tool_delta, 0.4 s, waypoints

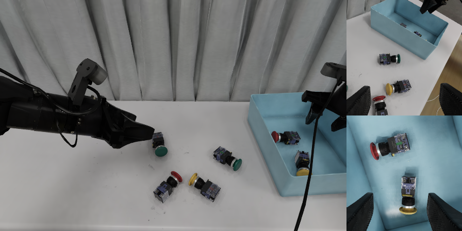R 363 412 446, -9 96 27, 95 16 -26, 55. L -66 310 329, 80 50 34, 52 -29 -80, 69. Camera 569, 0 66 75, 100 1 0

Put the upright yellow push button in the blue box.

R502502495500501501501 L500500500500500500501
